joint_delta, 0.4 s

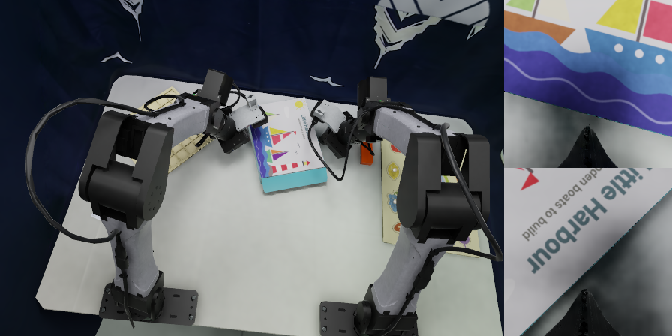R joints 3 119 76 -31 -25 -55, 427 -140 21, 23 43 -87, 87 -49 -1, 0. L joints -14 116 72 -24 21 42, 414 67 26, 25 -43 -87, -87 -50 0, 0. Camera -13 22 793, 41 2 -91, 8 -100 1

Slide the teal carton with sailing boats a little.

R523480474502465513500 L483495495526526496500
